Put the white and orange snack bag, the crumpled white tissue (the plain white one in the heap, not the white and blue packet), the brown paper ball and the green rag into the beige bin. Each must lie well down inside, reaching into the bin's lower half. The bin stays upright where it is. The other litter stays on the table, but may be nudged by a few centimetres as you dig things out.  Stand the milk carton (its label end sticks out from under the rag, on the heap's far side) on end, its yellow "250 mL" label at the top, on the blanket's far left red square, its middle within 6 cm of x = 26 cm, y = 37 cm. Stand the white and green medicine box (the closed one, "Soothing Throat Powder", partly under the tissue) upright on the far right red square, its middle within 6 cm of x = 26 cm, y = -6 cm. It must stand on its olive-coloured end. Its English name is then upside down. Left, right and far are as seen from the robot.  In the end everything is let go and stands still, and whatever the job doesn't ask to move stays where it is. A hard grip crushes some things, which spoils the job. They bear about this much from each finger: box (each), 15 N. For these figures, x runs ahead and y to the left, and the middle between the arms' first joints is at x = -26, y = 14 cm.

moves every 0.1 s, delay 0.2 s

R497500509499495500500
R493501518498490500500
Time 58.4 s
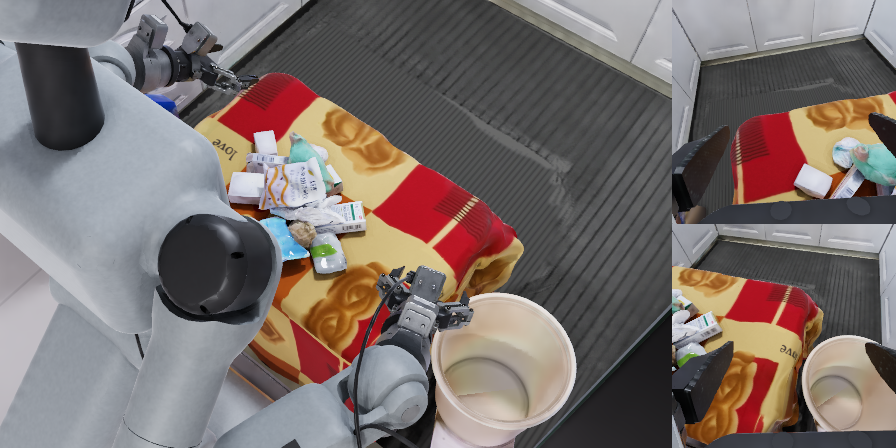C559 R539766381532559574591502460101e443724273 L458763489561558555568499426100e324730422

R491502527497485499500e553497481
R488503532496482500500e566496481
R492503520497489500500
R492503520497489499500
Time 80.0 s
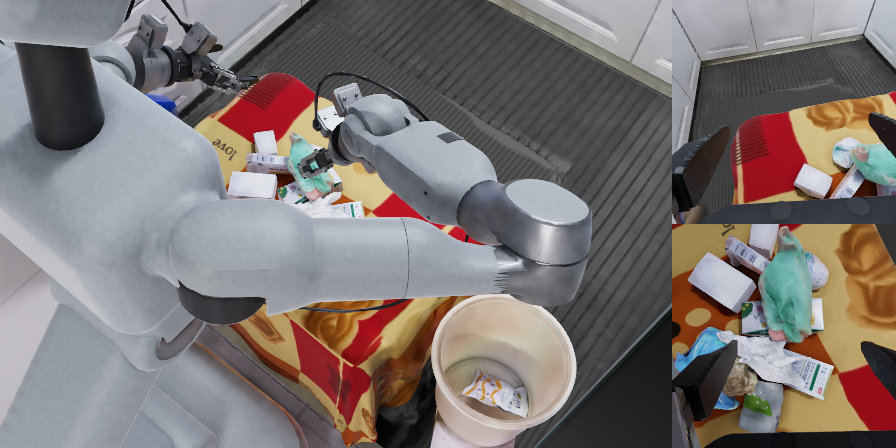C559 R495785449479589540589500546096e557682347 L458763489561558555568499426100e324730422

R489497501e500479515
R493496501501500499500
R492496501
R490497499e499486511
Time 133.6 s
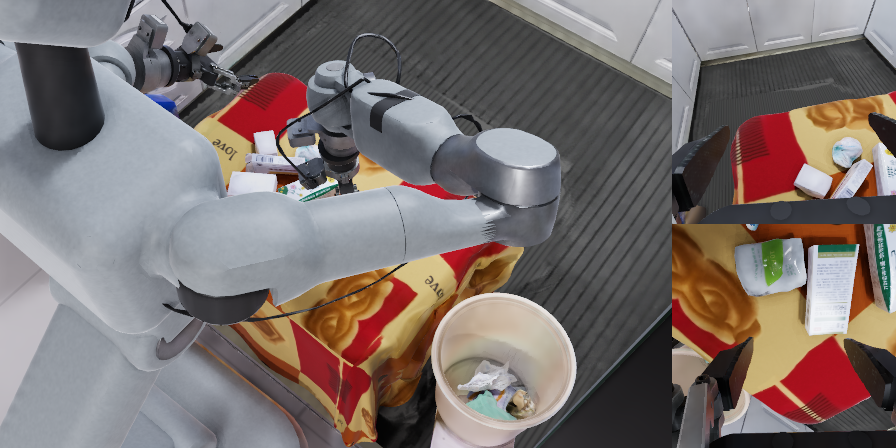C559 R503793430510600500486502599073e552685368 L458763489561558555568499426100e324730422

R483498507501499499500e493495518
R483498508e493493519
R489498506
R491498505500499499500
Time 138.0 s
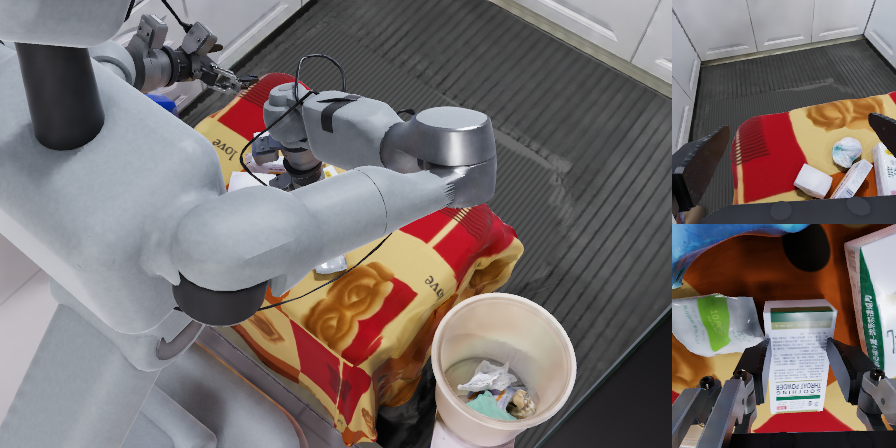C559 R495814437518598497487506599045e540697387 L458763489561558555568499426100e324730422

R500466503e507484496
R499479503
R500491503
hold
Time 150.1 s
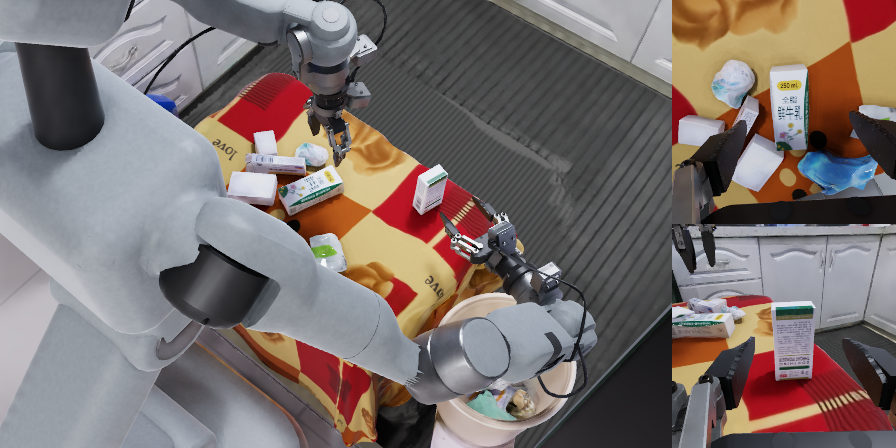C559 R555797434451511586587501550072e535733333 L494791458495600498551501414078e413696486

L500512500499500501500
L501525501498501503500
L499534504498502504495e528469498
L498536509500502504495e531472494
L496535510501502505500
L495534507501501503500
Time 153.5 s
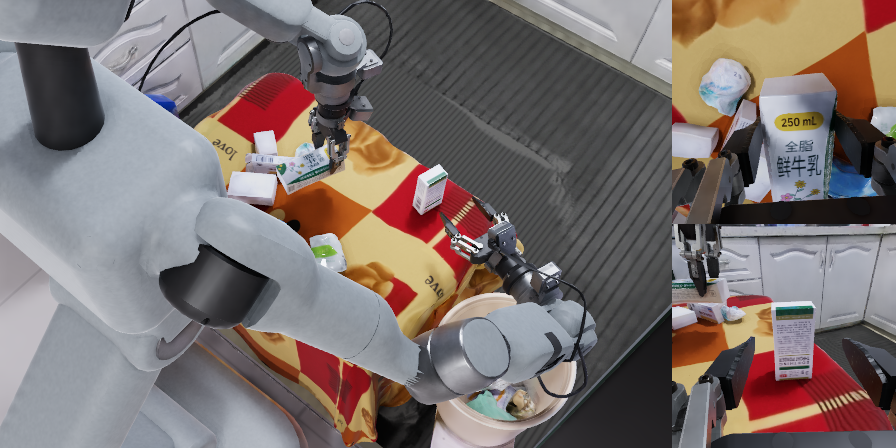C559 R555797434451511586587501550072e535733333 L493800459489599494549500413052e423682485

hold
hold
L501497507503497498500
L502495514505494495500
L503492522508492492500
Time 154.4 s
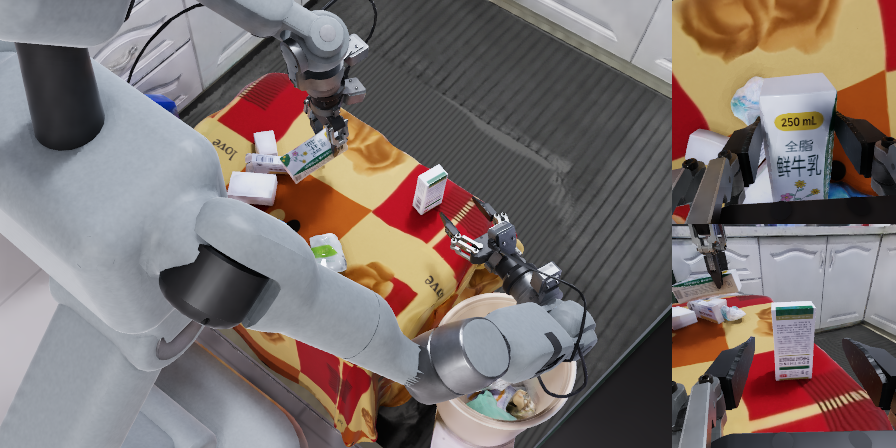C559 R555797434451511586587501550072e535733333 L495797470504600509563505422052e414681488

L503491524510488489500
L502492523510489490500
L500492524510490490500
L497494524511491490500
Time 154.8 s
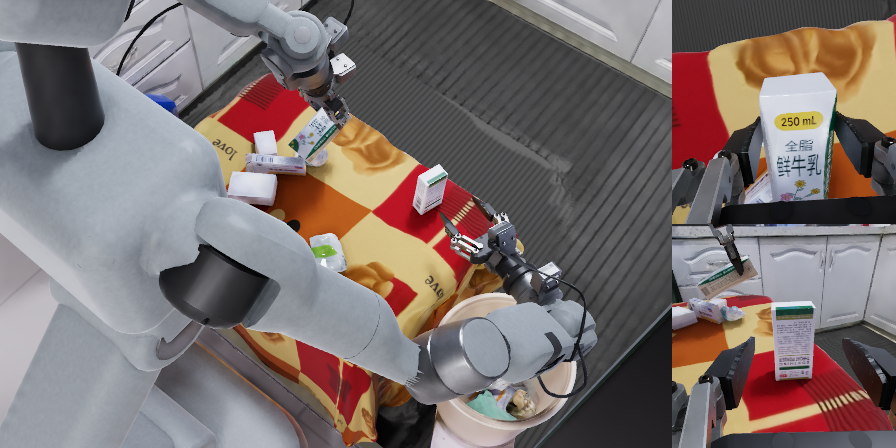C559 R555797434451511586587501550072e535733333 L497793483516595527576505435052e406683490

L493495522512491490500
L489497520513492490500e486513500
L487498518513493491500e488515500
L483501515513493491500
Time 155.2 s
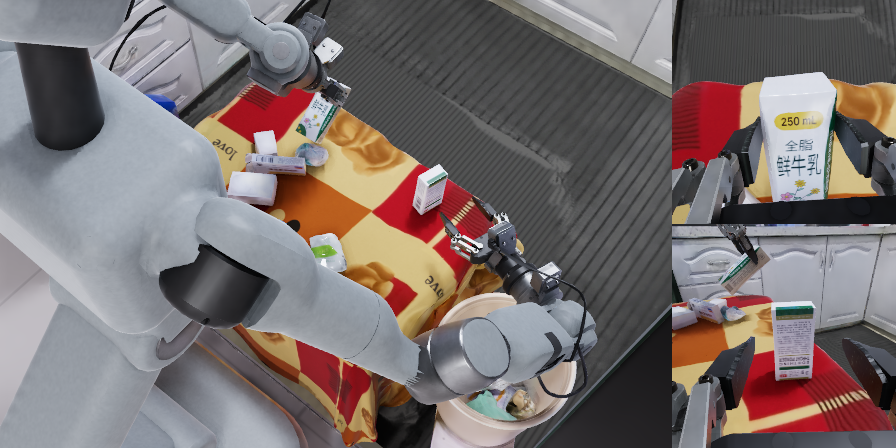C559 R555797434451511586587501550072e535733333 L497788494526584547584504446052e402685491

L482501515514494491500
L477504513514495492500
L475504513515496493500
L472505511515496494500
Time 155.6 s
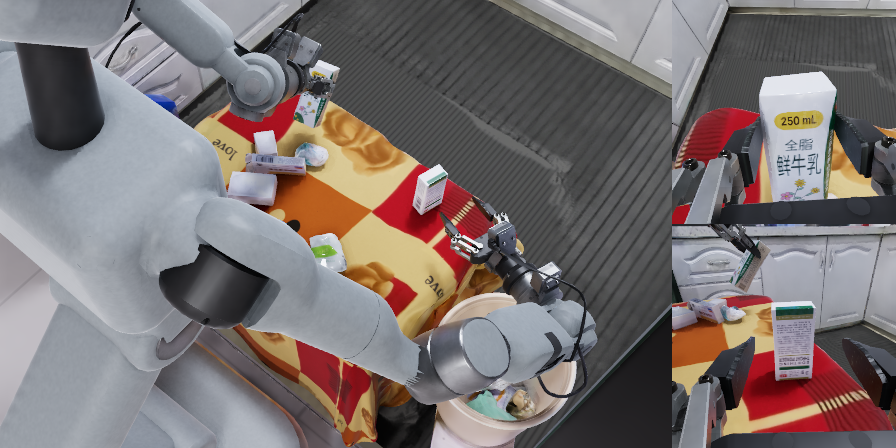C559 R555797434451511586587501550072e535733333 L491787502532567566589501455052e399690490

L471506510516497494500
L471506508516498493500e483535492
L469508510516497494500e446566480
L465510511515495494500
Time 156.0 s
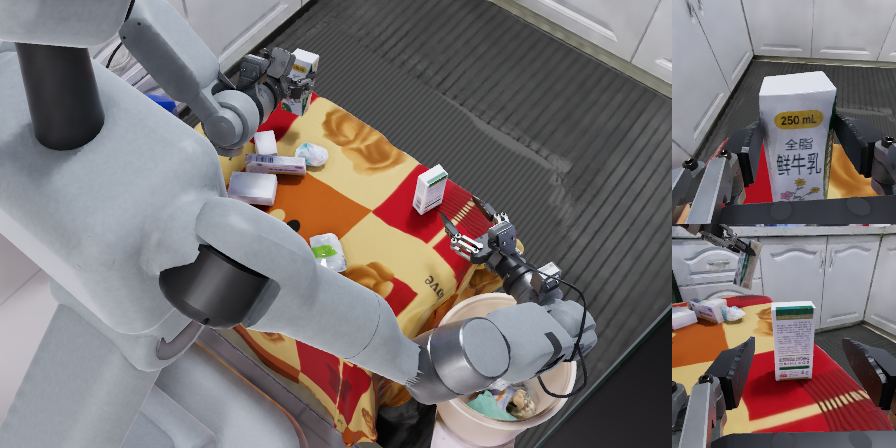C559 R555797434451511586587501550072e535733333 L481785507537544582591501458052e393700487

L463511512514494493500
L465517512513494493500
L470522511512495495500e473541464
L479518508508497497500e483528473
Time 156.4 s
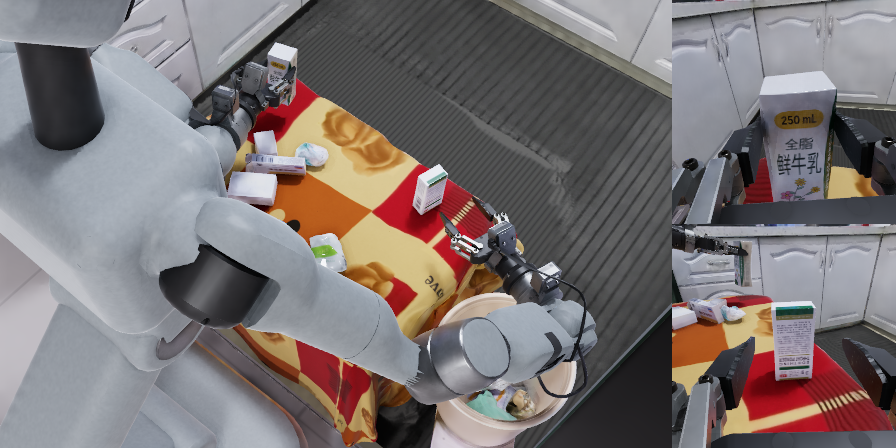C559 R555797434451511586587501550072e535733333 L470786512537520591593500463052e375723476

L490519503503498499500
L498516501
L501514500e494515483
L500512500e489516481
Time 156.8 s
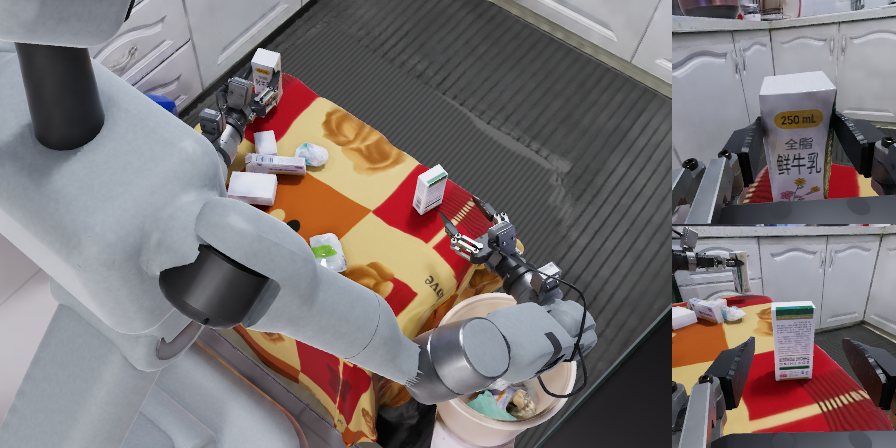C559 R555797434451511586587501550072e535733333 L465793514534512593594500466052e369733467

L497512500
L499509500
L501508500e494511485
L501508500e491514480
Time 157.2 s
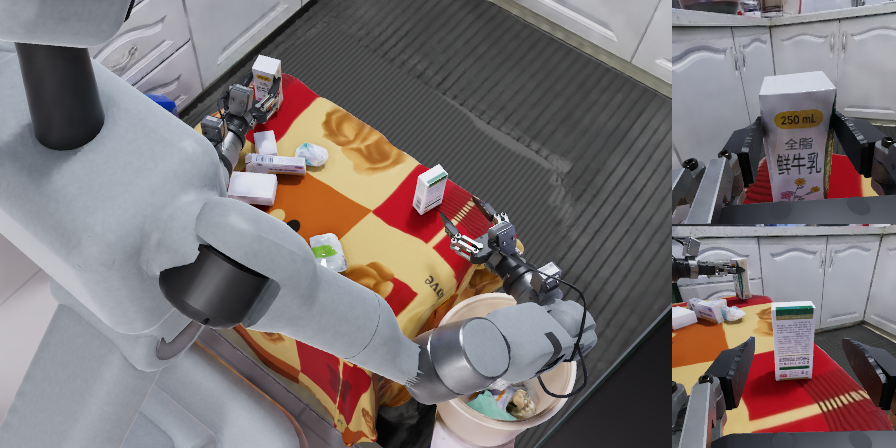C559 R555797434451511586587501550072e535733333 L464797514534512593594500466052e367738461

L498510500
L499506500
L501502499e496506490
Le495505491
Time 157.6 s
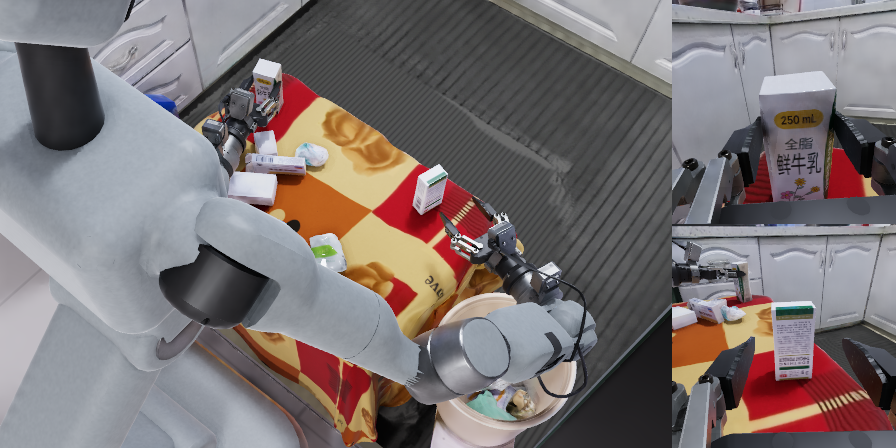C559 R555797434451511586587501550072e535733333 L465800514534512593594500466052e365741457

L499502499
hold
hold
hold
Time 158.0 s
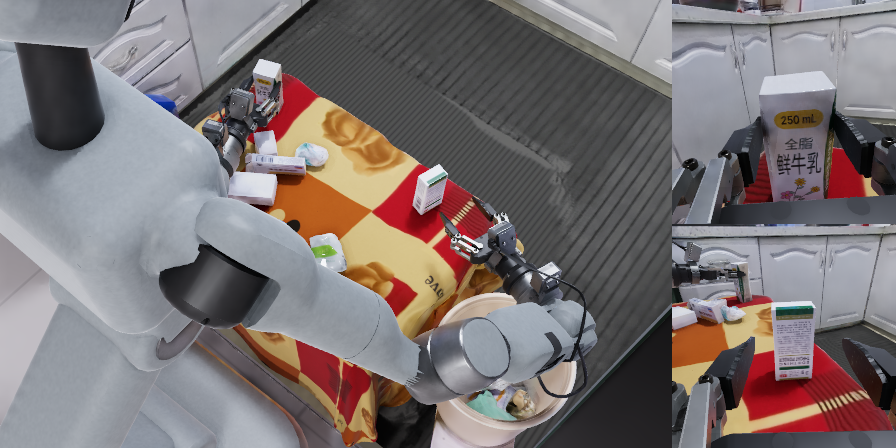C559 R555797434451511586587501550072e535733333 L465800514534512593594500466052e365742455

hold
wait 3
L500500500500500500532
L500500500500500500532
L500500500500500500524
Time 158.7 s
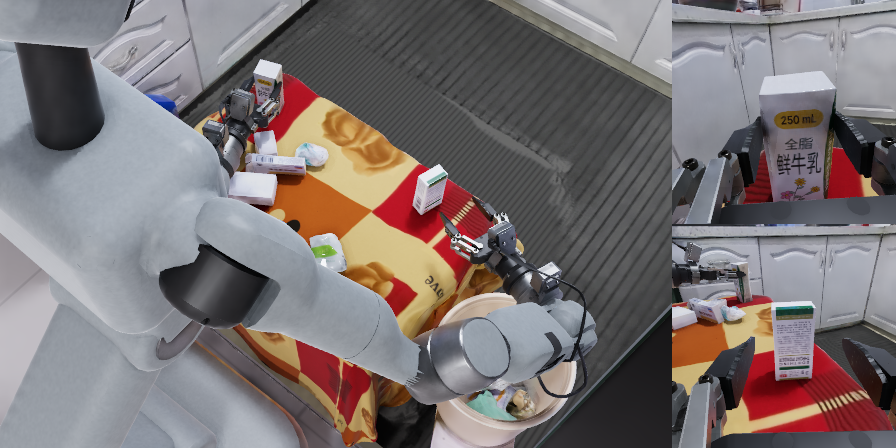C559 R555797434451511586587501550072e535733333 L465800514534512593594500466059e365742455

L500500500500500500508
hold
hold
hold
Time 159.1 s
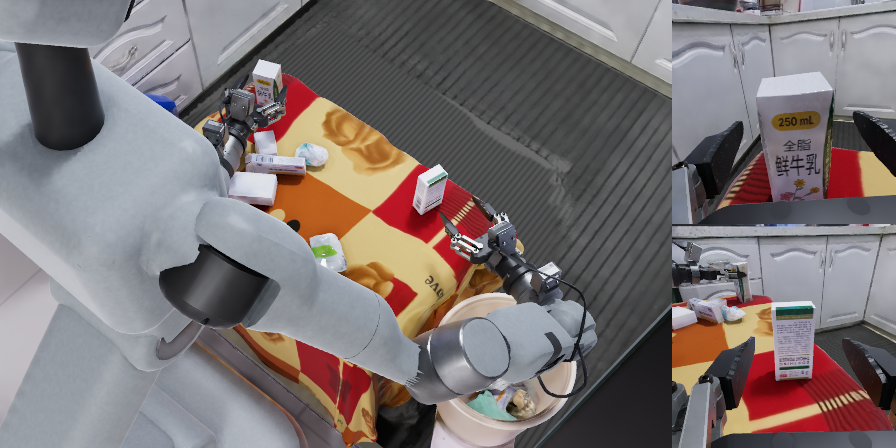C559 R555797434451511586587501550072e535733333 L465800514534512593594500466083e365742455

hold
L498500495
L496499489
L492497480e484508480
L491496476e480509474
L489499480
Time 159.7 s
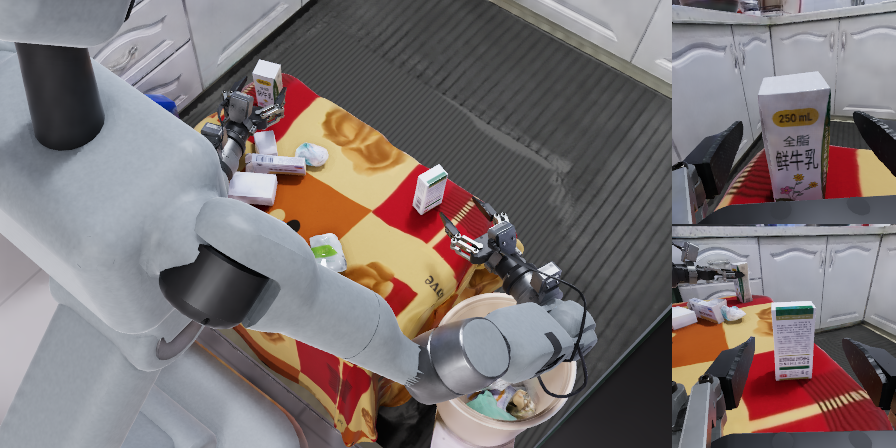C559 R555797434451511586587501550072e535733333 L464798510535511593594501465083e363743453

L493495484
L495492487e486505481
L495493489e485506476
L493497491
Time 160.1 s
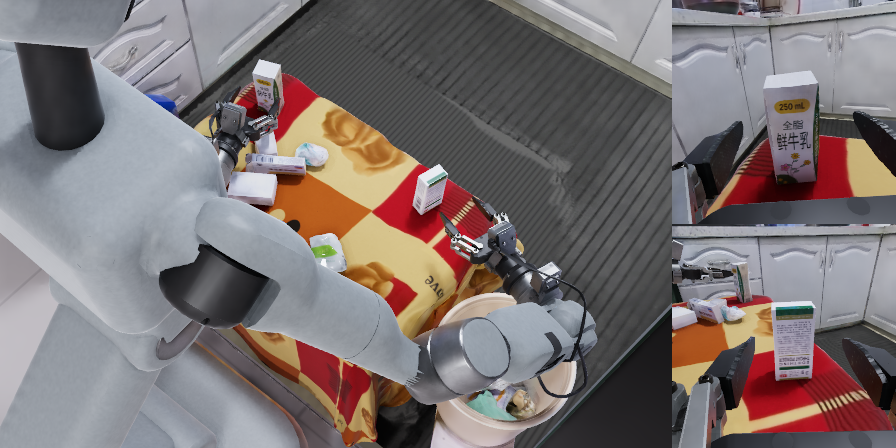C559 R555797434451511586587501550072e535733333 L461796503535511593594501465083e358745446

L496496493
L498496494e492504484
L497496494e490505479
L495497494
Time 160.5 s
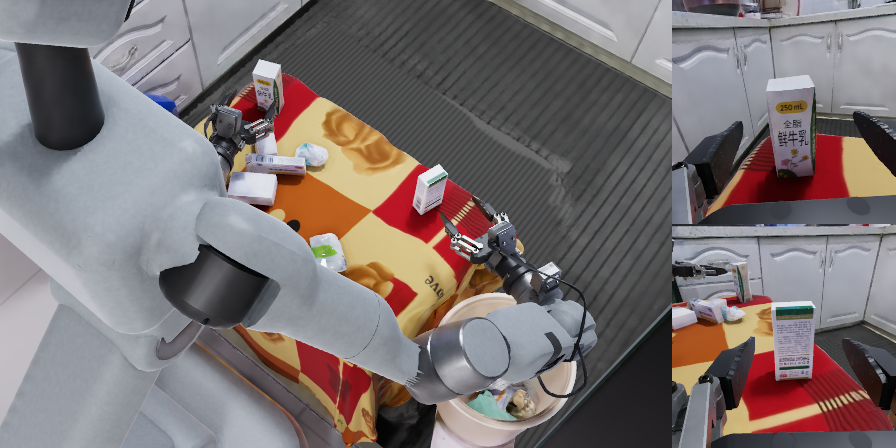C559 R555797434451511586587501550072e535733333 L460795500535511593594500465083e354747440

L496497495
L499497497
Le497502492
Le497502492
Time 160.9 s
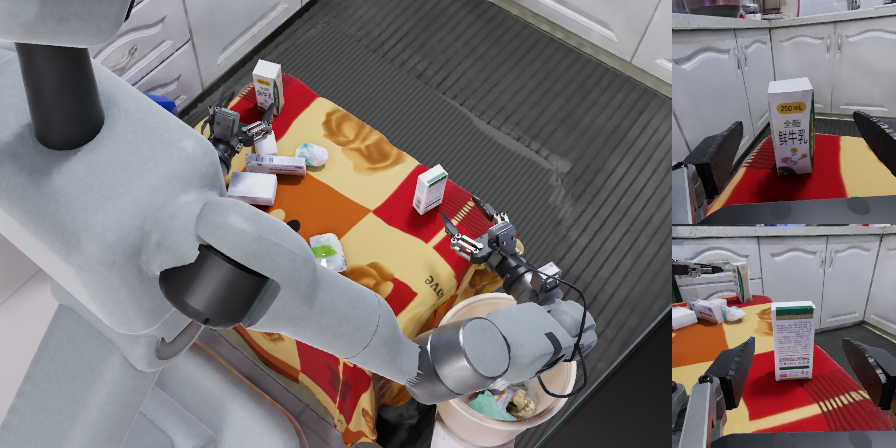C559 R555797434451511586587501550072e535733333 L459794498534512593594500465083e352748435

hold
hold
hold
hold
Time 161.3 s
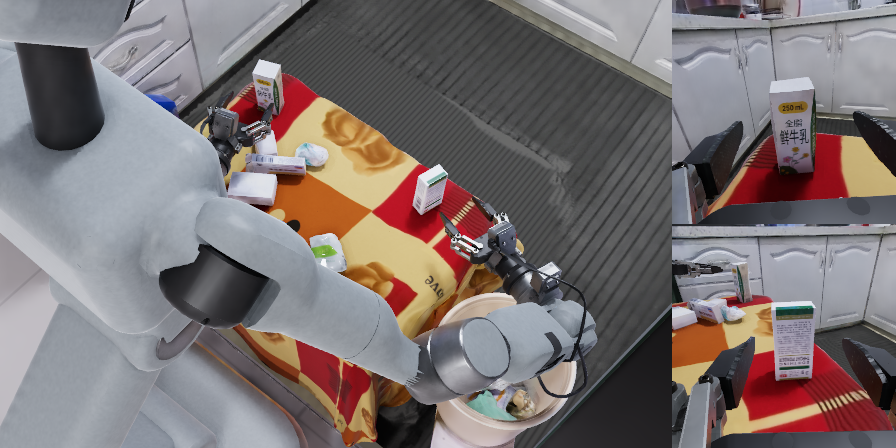C559 R555797434451511586587501550072e535733333 L459794498534512593594500466083e351748433

hold
hold
hold
hold
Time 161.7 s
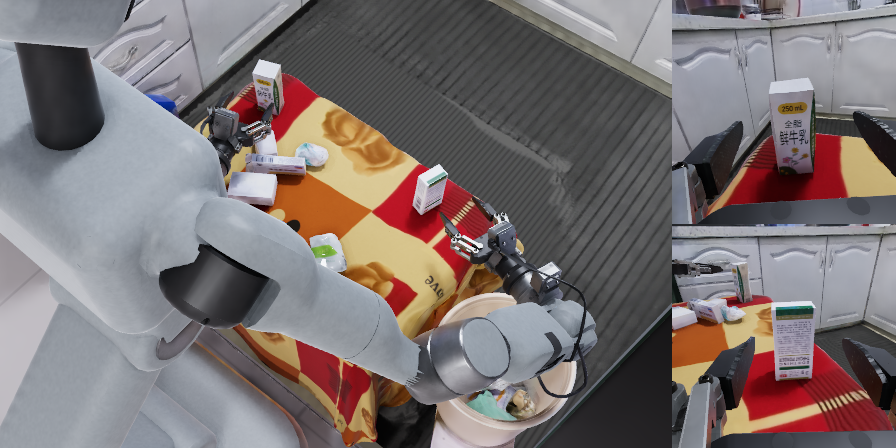C559 R555797434451511586587501550072e535733333 L459794498534512593594500466083e351748433

hold
hold
hold
hold
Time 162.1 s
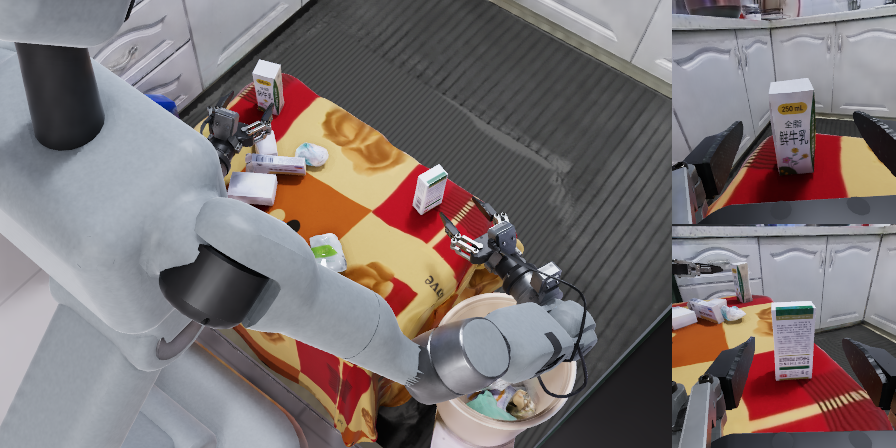C559 R555797434451511586587501550072e535733333 L459794498534512593594500466083e351748433

hold
hold
hold
hold
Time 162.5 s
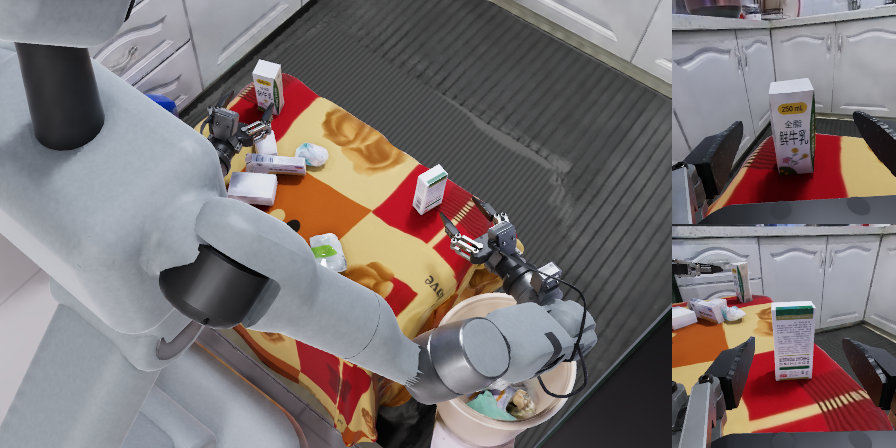C559 R555797434451511586587501550072e535733333 L459794498534512593594500466083e351748433

done
